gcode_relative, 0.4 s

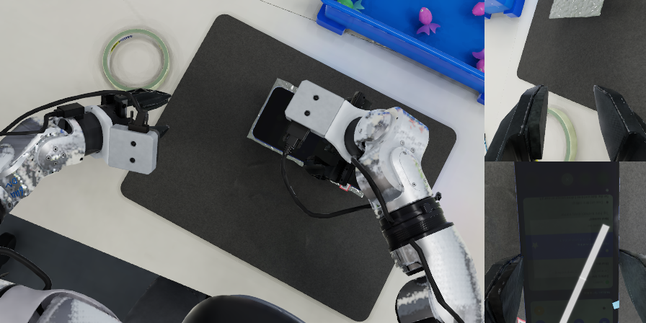R 323 27 68, 2 41 -91, 100 0 2, 74. L 256 219 75, 64 -48 -59, -76 -28 -59, 35. Camera 98 25 990, 16 8 -98, 46 -89 0

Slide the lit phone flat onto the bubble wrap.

T1 G91 G1 X8.7 Y2.6 Z-12.3 A0.1 B-1.1 C-0.7 S33.1
T2 G91 G1 X5.4 Y51.9 Z-5.4 A-1.7 B26.2 C11.8 S35.8
